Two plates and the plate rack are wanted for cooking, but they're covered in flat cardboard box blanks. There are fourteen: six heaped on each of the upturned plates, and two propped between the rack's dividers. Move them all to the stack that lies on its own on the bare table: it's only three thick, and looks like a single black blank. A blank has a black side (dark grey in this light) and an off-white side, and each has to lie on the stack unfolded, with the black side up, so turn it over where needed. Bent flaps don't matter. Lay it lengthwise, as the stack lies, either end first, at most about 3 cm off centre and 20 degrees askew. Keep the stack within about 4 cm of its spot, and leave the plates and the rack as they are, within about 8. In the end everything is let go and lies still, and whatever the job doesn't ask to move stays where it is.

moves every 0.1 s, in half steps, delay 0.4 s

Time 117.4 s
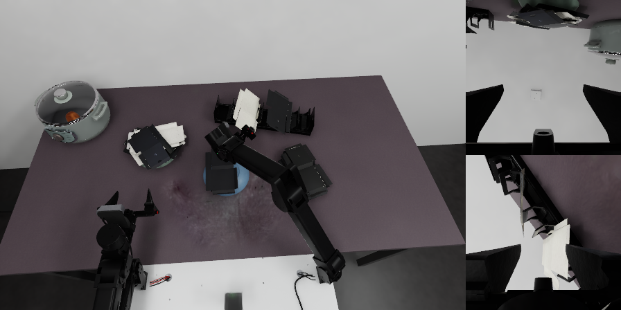C560 R519723407549541577442581493059 L421704333498515599400509496106

R473510516508494503500
R475510514506494502500
R477510512506496502500
R479508510506496502500
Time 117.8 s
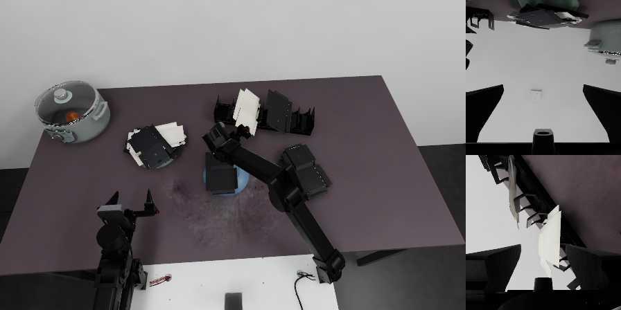C560 R515724410545538581440580495059 L421704333498515599400509496106

R479508510506496502500
R481508509504496502500
R485508507
R490508505
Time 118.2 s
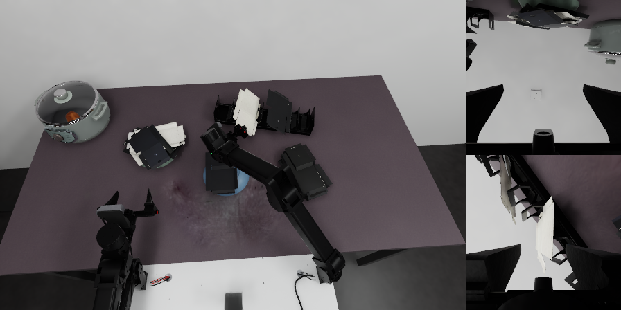C560 R512725412543536583439580496059 L421704333498515599400509496106

R492506503
R492508503
R492508503
R492508503
